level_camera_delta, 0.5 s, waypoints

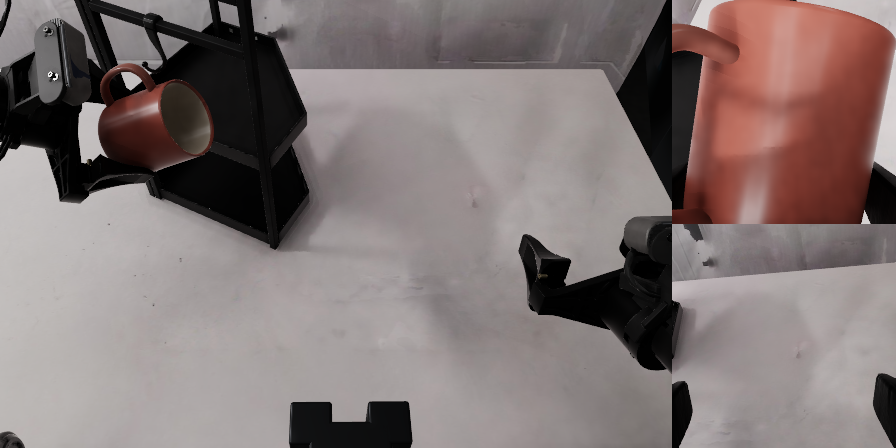R 237 419 301, -14 35 93, 99 11 11, 100. L -218 395 431, 65 64 41, 25 34 -91, 85. Camera 638, 0 79 62, 100 0 0

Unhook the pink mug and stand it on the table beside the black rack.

R353441538476460520500 L527505458486483468470
